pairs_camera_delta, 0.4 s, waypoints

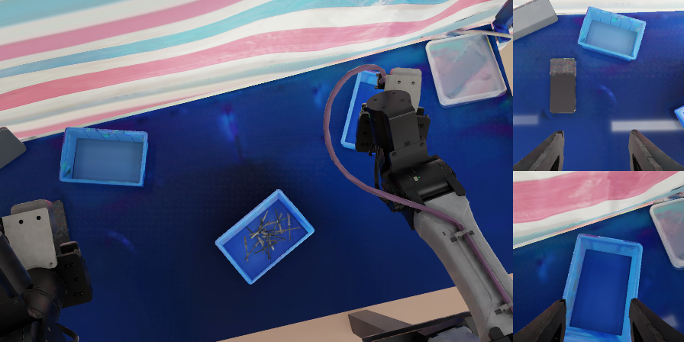R 207 -99 990, 6 -53 85, 100 7 -3, 41. L -260 108 797, -12 -31 94, 97 -22 6, 41. Camera 1122, 0 -17 -99

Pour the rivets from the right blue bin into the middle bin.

R: position x=-5 y=+4 z=+11 rotation rx=-2.7 ry=+0.1 rz=-1.4 | L: position x=+0 y=+0 z=+0 grip=+1
